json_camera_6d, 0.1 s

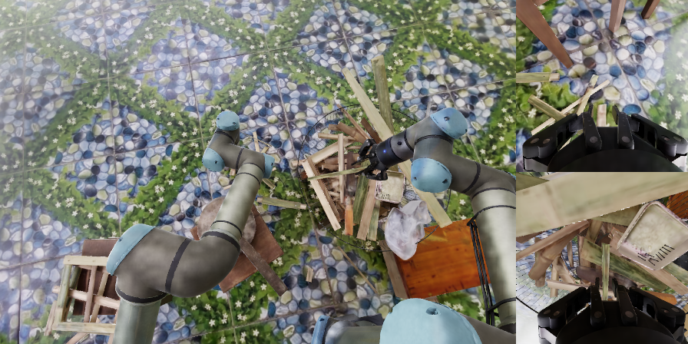R 327 -12 890, -37 33 87, 21 94 -26, 29. L -113 -12 1158, -5 50 86, -98 -21 6, 43. Camera 1180, 0 -27 -96
{"right": {"position": [0.327, -0.012, 0.890], "rotation": [0.906, -0.090, 0.414, 0.213, 0.941, -0.262], "gripper": 0.029}, "left": {"position": [-0.113, -0.012, 1.158], "rotation": [-0.215, 0.840, -0.499, -0.975, -0.213, 0.062], "gripper": 0.043}}

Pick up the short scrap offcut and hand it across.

{"right": {"position": [0.326, -0.011, 0.891], "rotation": [0.906, -0.090, 0.413, 0.213, 0.941, -0.262], "gripper": 0.029}, "left": {"position": [-0.115, -0.011, 1.160], "rotation": [-0.211, 0.839, -0.502, -0.976, -0.210, 0.060], "gripper": 0.043}}
